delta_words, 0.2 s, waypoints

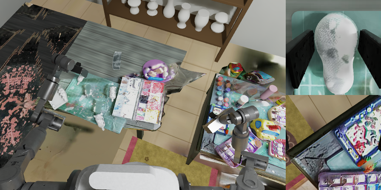R 411 1112 393, 1 96 28, 80 -18 57, 94. L -397 1127 731, 12 94 32, 93 0 -37, 45. Camera 1314, 1 89 46, 100 -1 0

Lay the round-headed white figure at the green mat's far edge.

R right 0 tipaway 0 L left 9 up 2 away 8 tipaway 0 close 45
